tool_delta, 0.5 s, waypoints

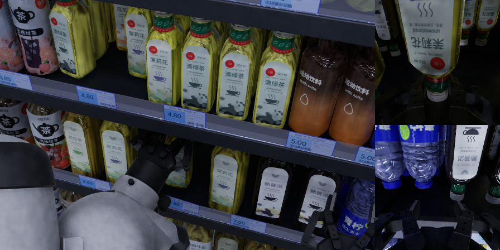R 281 654 474, 35 -24 91, -93 0 36, 56. L -20 674 693, 46 -25 85, -88 -1 48, 33. Camera 809, 0 70 72, 100 0 0

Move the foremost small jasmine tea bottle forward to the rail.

R500500500500500500501 L496500472505501496467
